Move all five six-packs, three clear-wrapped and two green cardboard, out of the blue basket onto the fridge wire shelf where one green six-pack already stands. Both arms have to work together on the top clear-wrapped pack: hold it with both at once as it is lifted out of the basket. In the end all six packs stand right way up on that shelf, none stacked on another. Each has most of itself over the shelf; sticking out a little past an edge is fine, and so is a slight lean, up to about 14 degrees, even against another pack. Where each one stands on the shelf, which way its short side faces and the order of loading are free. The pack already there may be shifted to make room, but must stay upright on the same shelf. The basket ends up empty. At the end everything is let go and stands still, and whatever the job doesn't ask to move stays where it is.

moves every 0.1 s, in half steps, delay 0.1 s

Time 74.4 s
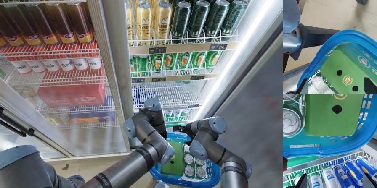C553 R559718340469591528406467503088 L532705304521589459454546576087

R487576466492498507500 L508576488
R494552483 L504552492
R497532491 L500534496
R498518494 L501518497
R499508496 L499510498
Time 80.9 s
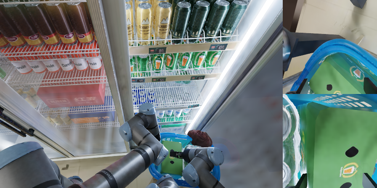C553 R554740311465591523407463504087 L524716305520588457456547577087

R497500493 L498500501
R498500494
R499500496
hold
hold
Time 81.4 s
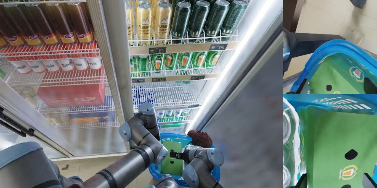C553 R554740310465591523407463504087 L524716305520588457456547577087

hold
R500500487 L493500503
R500500477 L487500505
R500500477 L487500505
R503500480 L486500503
R506502483 L487502505
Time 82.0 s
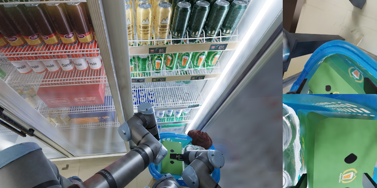C553 R554740308465591523407463504087 L523716305520588458456547577087

R511500489 L491502503
R516500496 L495502504
R519500499 L503504503
R520500501 L509504501
R513500506 L515504499
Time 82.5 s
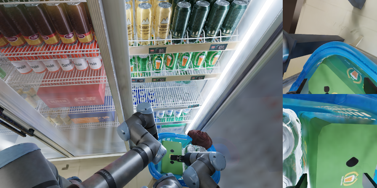C553 R555740306465590524407463504087 L522716306520588458456547577087

R508500510 L521504499
R499502515500502500500 L526512495
R494504519500504500500 L528520494
R494504517 L526522495
R493506515500506500500 L525530493
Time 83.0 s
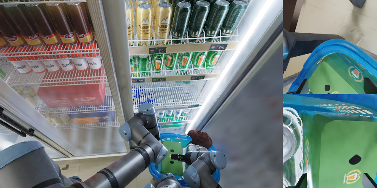C553 R556740307465591523407463504087 L524718306520588458456547577087

R496506512498508501500 L523534494
R497508510498510501500 L522538492
R497508510496512501500 L522540492
R499508509496512501500 L522544492
R499508509496512501500 L521542492
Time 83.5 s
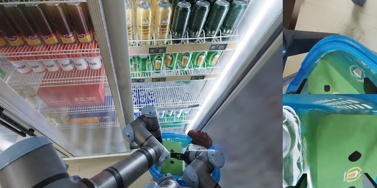C553 R555741309466591524408463509087 L527722305520588458456547577087

R499508509496512501500 L521544492
R500506511496512501500 L521544492
R500506511498512501500 L519542493
R500504511498512501500 L519542493
R500502511498512501500 L517542494
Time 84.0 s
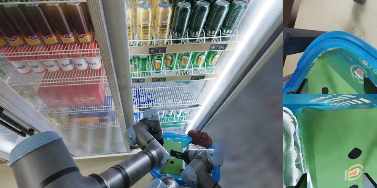C553 R555742311467591525409462516087 L530729304520588458456547577087

R500500513496512501500 L515540494
R500500511499510503500 L513534495
R502500510499510503500 L511530494
R502498512498510501500 L511530494
R502498512498512501500 L511528494
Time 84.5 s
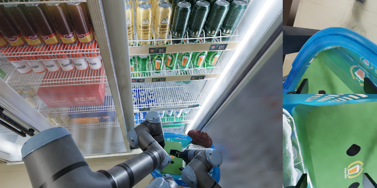C553 R555743312467591525410462521087 L532734304520588458456547577087

R502498510498510501500 L509524495
R503500509496512501500 L509524495
R503500509496512501500 L509522497
R506502511496514501500 L509522497
R505502509498512501500 L507518497
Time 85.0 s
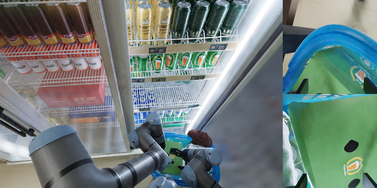C553 R555743313468591526412461527087 L533737303520588458456547577087

R505502509498512501500 L505516496
R505502509498512501500 L505516496
R503504507499512503500 L505514496
R502504506497510503500 L505514496
R502504506497510503500 L505514496
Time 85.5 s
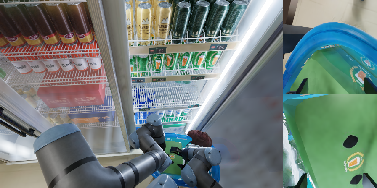C553 R556743314469591527414461534087 L534740303520588458456547577087

R501502504498506501500 L503510497
R502502506498506501500 L503510497
R502502506 L503510497
R502502506 L503510497
R502502506500504500500 L503510497
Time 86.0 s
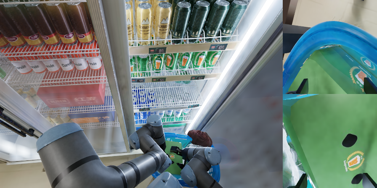C553 R556744314469591527416461537087 L534741303520588458456547577087

R501500504 L503510497
R501500504500506500500 L503510497
R501500504 L503510497
R499502503 L503510497
L503510497
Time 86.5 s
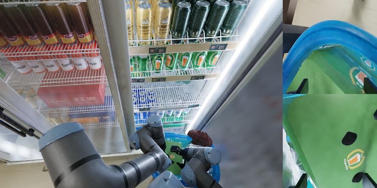C553 R557744315470591527417461539087 L535742303520588458456547577087

R498504501 L504508499
L504508499
L504508499
L504508499
L503506497
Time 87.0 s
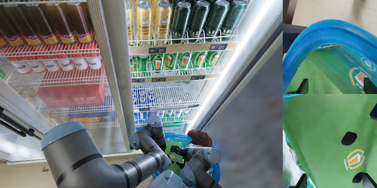C553 R557744315470591528417461540087 L535743303520588458456547577087

L503504497
L503502497
L501502497
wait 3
L502502499
R498500501 L504500499
R497500499 L504500500
R496500500 L505500502
R496500500 L505500502
R496500500 L508498504
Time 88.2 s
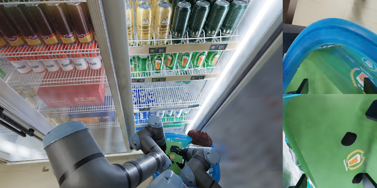C553 R556744315470591528417461540088 L535744302520588457456547577087

R496500500 L508498504
R496500500 L508498504
R495500498 L508498504
R493500498 L508498505
R493500498 L510498505
R491500499 L510498505
R491500499 L510496505
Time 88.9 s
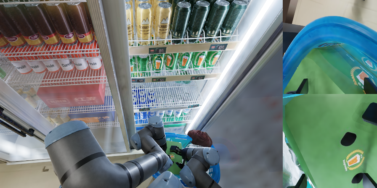C553 R556744315471592528417461540088 L536744302519588457455547576088

R491500499 L512496504
R490500497 L512494504
R490498497499500503500 L515492505
R490496497498500505500 L515490505501500497500
R490494497496500506500 L515484505499498496500
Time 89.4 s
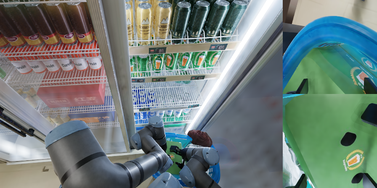C553 R556744315471592528417462540088 L536745302519588457455547576088

R491490499496500508500 L514480503
R491486499496500508500 L515474505498496494500
R490480502496500508500 L515468505497496493500
R491476503496502508500 L515462507498496490500
R491470503497502510500 L515458507500494489500
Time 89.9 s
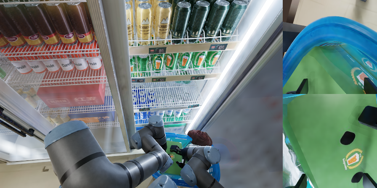C553 R556742315469592526418461541088 L536743303519588456454547575088

R489466504497502510500 L515454507502494489500
R489462506497502510500 L515450507502494489500
R489460506499502509500 L515448507503494486500
R489456506499502509500 L515446507505494485500
R488454507499502509500 L515444507507494485500
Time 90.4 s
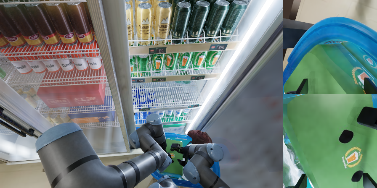C553 R556737315467591524419459542088 L536739303523587457453549574088

R488452507499502509500 L515442507507492485500
R488450507499502509500 L515440507507492485500
R488450509499502509500 L515438507507492485500
R486448509501502508500 L515436507507494485500
R486446509501504508500 L515434507509494484500
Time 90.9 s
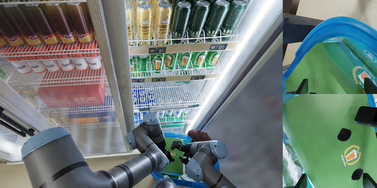C553 R556730316465590524421457543088 L536732304529587461452549573088

R486444509501504508500 L514432508508494482500
R485442510502506510500 L514428508508494482500
R484440508500506511500 L512426508506494483500
R484438508500508511500 L512424508506494483500
R483436511502508510500 L512424508506492483500
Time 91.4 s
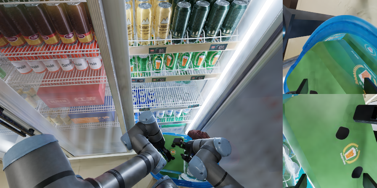C553 R555722317463589525423455545088 L536724305536587465452549573088

R481436511502510512500 L510424509506492483500
R480436516504510511500 L507424512504492483500
R477436517507512512500 L506426515504492483500
R473438521509512512500 L501428519504492482500
R470442524511512511500 L497430520502490482500
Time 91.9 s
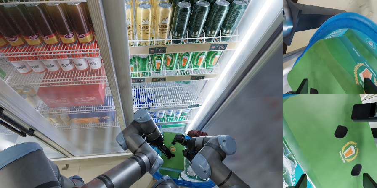C553 R554713319461588528427452548088 L535715307542585469452550572088

R467446527512514510500 L494436524502490482500
R464450530514514510500 L491440527502490482500
R461454534519514510500 L488446532499490481500
R460456536522514509500 L487448535499488481500
R462466531520512508500 L490458529500490483500
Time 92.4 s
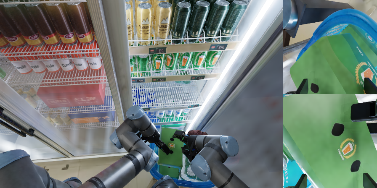C553 R552705322460584536432446550088 L533708311549582472451553569088

R467474527517510506500 L495464526501492485500
R472482521513508506500 L497470520501494487500
R474486516511506507500 L499474515500496489500
R478490515508504505500 L502478510501498491500
R481492511508504505500 L503478507501500491500
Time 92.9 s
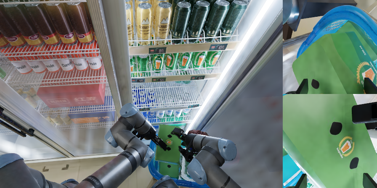C553 R549702326461580545435441549088 L530705315555580474450556566088

R483492511508504504500 L505480507501500491500
R483492511508502504500 L504480505502500493500
R483492511508502504500 L504480505502500493500
R484494508506502504500 L506482504502500493500
R484494508506502504500 L506482504502500493500
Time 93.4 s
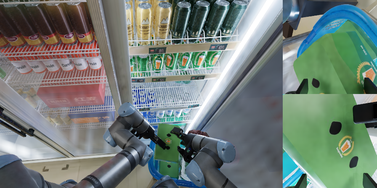C553 R548701327462579548436440548088 L529705316556579475450556566088

R486494507506502504500 L506482504502500493500
R486494507506502504500 L504482505502500493500
R486494509506502504500 L504482505502500493500
R486494509506502504500 L504482505502500493500
R488494509506502504500 L503482503502500493500
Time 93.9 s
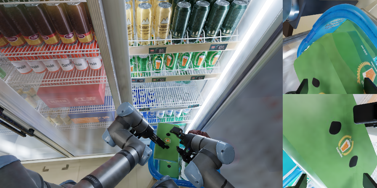C553 R548701328462577551437438547088 L528704317557578475450557565088

R490496508 L504484500500500494500
R491496505 L504484500500500494500
R491498505 L504484499
R493498505 L506486498
R493498503 L506486498
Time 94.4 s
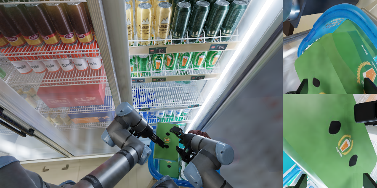C553 R547700329462576552438437547088 L528704317558578475450558565088

R494498502 L506486498
R494498502 L506486500
R494498502 L506486500
R494498502 L506486500
R494498502 L506488500
R494498502 L506488500
R494498502 L506488500
R494498502 L506488500
R494498502 L506488500
R494498502 L506488500
R494498502 L506488500
R494498502 L506488500
R494498502 L506488500
R494498502 L506488500
R494498502 L506486500
R494498500 L506486500
R492498501 L509486501
R492498501 L509486501
R489498500 L509486501
R489498500 L510486503
R490498502 L510486503
R488498502503500503500 L510486505
R489498504 L509486507502500495500
R488498507507502502500 L508486510502498495500
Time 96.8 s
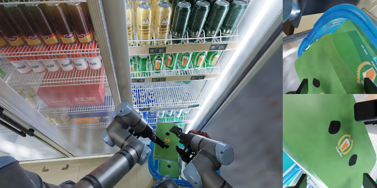C553 R547700329462576553438437546088 L528704317558577475450558565088

R486496509510502503500 L507486512502496493500
R487496511511504502500 L507486512502496493500
R487496511511504502500 L507486512502496493500
R487496511510504503500 L506486511502496493500
R487494511510504503500 L505486509502496493500
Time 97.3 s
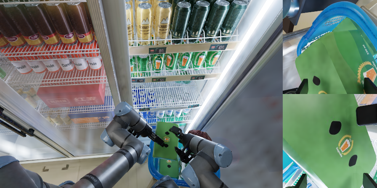C553 R547700330464574556438436545088 L527704319560577477449558564088

R487494511510504503500 L505486509500496494500
R489494511510502503500 L505486509500498494500
R488494509510502503500 L505486507500498494500
R490496508508502504500 L507486506
R490496508508502504500 L507486506
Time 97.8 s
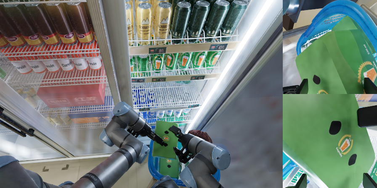C553 R546699331465572560439434543088 L527704320561576478448559562088

R490496508506502504500 L507486506502498495500
R490496508508502504500 L507486506502498495500
R490496508506502504500 L507486506502498495500
R490496508506502504500 L507486506502498495500
R490496508508502504500 L507488506500498494500
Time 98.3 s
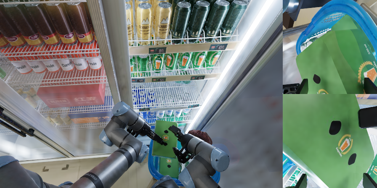C553 R546699332466570563439432542088 L526703321562576479448559561088

R490496508507502502500 L506488504
R491496505505500502500 L506488504
R493496505 L504488500
R493496505 L504488500
R495496504 L504488499
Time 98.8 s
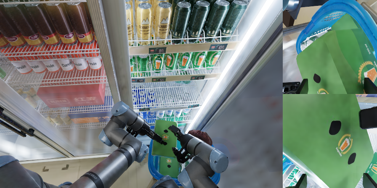C553 R546699333466568565440431541088 L526703322563575480448560561088

R495496504 L504488499
R494496502 L504490499
R494496502 L504490499
R494496502 L504490499
R494496502 L504490499
R494496502 L504490500
R494496502 L504488500
R494496502 L504488500
R494496502 L506488500
R494496502 L506488500
R496496501 L506488500
R496496501 L506488500
R496496501 L506488500
R496496501 L506488500
R496496501 L506488500
R494496502 L506488500
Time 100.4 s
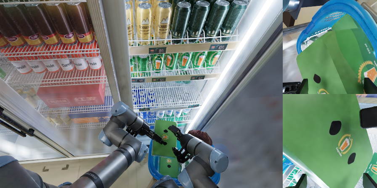C553 R546699333466568565440431541088 L526703322563575479448560560088

R495496504 L506488500
R494496502 L506488500
R494496502 L507488502
R492496501 L509488501
R492496501 L510488503
R492496501 L510488503
R490498502 L510488503
R491498503501502504500 L510488505503500497500
R490498508 L509488507505498496500
R492498512501504504500 L509488512505496496500
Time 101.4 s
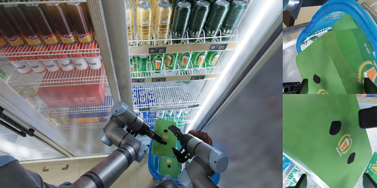C553 R546699333466568565440431541088 L526703322563575480448560560088

R490496514501506504500 L509486514507496495500
R491496516501508504500 L510488515507496495500
R490496519502508506500 L509486518507494495500
R491496521502508506500 L509486518507494495500
R489496521502508506500 L507486519505494496500
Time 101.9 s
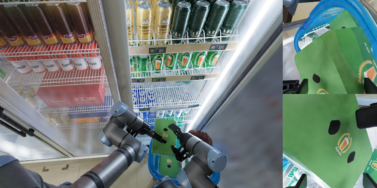C553 R546698335469568567442431543088 L526703324564575484446559560088

R489496521502508506500 L507486519505494496500
R489494521503508503500 L508486521505494496500
R488494519505506502500 L510486520505492496500
R490492519507504502500 L509484518505492496500
R489492517509504501500 L511484517503492497500
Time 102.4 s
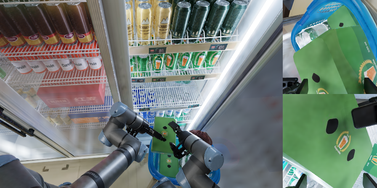C553 R546698338471567569445430545088 L526703327565575488444558559088

R488492515509502501500 L510484515503492497500
R488492515511502500500 L512484515501492497500
R490492514510502498500 L513484517500494496500
R490492514510502498500 L513482517500494496500
R490490514510502498500 L513482519502494495500
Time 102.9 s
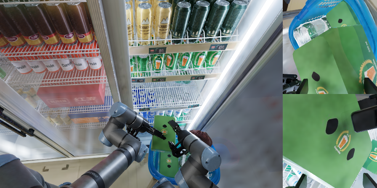C553 R546697341474564572445429543088 L526702329565576491441558556088

R490492514510502498500 L513480519502492495500
R490492514510502498500 L513480519503492497500
R490490514510500498500 L514478520503490497500
R491490516510500498500 L516478520503490497500
R491490516510500498500 L516478520503490497500
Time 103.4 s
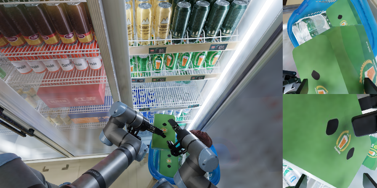C553 R546696343477561576444428540088 L527702332566575494438558553088

R494490517510500498500 L518478521502490495500
R494488519507500497500 L519476523502488495500
R495488521507502497500 L521476527502486495500
R496486525507502497500 L523474528504484494500
R498484529507502495500 L524472531506482493500
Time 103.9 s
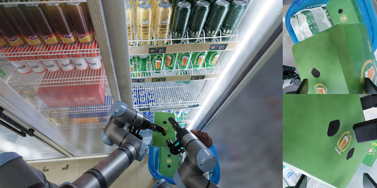C553 R546694345479558579443427538088 L528700336566575499435558549088

R499482532505500496500 L527470533511482494500
R501480536 L528468534512482493500
R501480536503498497500 L530470534514482493500
R501480536 L529470532516482492500
R501480536501498497500 L529470532516484492500
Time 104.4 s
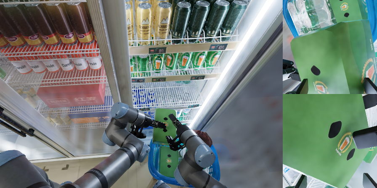C553 R548692350482557580441428538088 L530698341567574509431557544088

R501480536501498497500 L531470531517484489500
R501480536500498496500 L531470531517486489500
R501480536 L531470531517486489500
R501480536499496496500 L531468531517486489500
R501480538 L532468533515484490500
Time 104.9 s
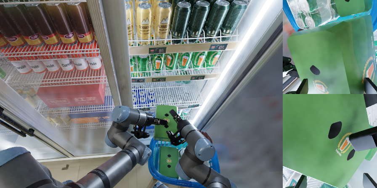C553 R549690355484557580439430538088 L532696346567571522428556542088

R502480540497494499500 L532466535515484490500
R501482536497494499500 L528468530514486491500
R501484536494494500500 L529468532507486489500
R499486537491494499500 L527468533502486489500
R499488537489496500500 L525468533500486487500
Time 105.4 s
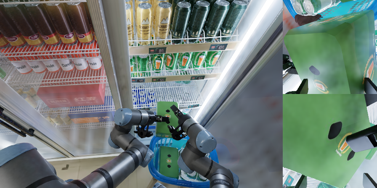C553 R551687361484559579438432538088 L534693352567567532426556538088

R499488539492494501500 L525468538496484489500
R498490539494494500500 L524470540493484488500
R498492541494494500500 L522470543491484488500
R496492542496494500500 L521470545491484488500
R494494536496494501500 L518472538494486489500
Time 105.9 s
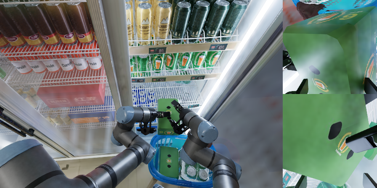C553 R553685367483563576436434540088 L536691357567565536426560530088

R494496536500494500500 L517474539498490490500
R493496539502492499500 L519478540502492493500
R495498543504492499500 L519478544506494493500
R494498547506490498500 L519478546509494495500
R493498550506490498500 L518480549511494494500
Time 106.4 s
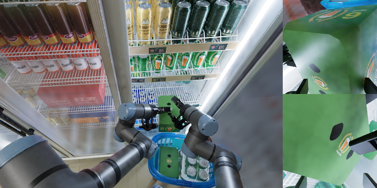C553 R554685372482563575435435539088 L538691363566564538426563523088

R493498550507490497500 L518480549512494493500
R491496540506490498500 L515480539511496494500
R489498540504490499500 L515482539511496496500
R487500541504490499500 L515484539511498496500
R489502545501490497500 L513486542514498497500
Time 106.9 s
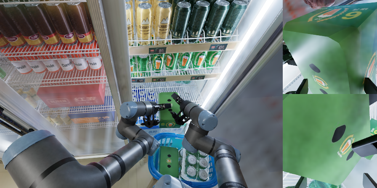C553 R555685379481562576432436535088 L539690370566562543426563523088

R488504547501490497500 L515486546516500496500
R487504550501490497500 L515486546516500498500
R488504549501490497500 L516486548516500498500
R487504541500490500500 L515486539514500497500
R487504541500490500500 L515486539515500499500
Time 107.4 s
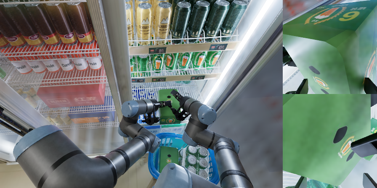C553 R555686386480562576429437533088 L539691376565559548425561526088

R486506542500488500500 L515488539516500498500
R484506544499486498500 L513488542516500498500
R483506547501486497500 L512490545518500497500
R481506547501486497500 L512490545518502497500
R483506547502486499500 L512490543516502498500
